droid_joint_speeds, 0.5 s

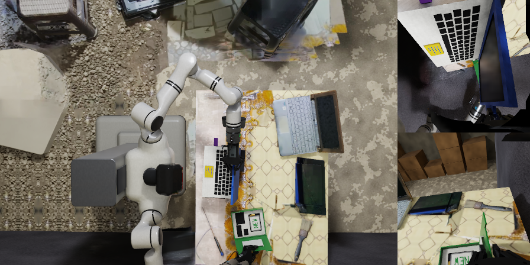R joints 6 67 -74 -105 -102 -69 191, 432 -343 149, 68 23 -69, 14 -97 -20, 18. L joints -40 -66 105 90 41 63 -282, 326 9 261, 3 -94 -34, 97 -5 22, 6. Camera 201 215 1998, -1 -3 -100, 100 0 -1

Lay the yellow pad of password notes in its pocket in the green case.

[0.12, -0.29, 0.19, 0.07, 0.35, -0.26, -0.14, 0.50, -0.44, -0.13, 0.16, -0.79, -0.12, 0.42, -0.13, 1.00]
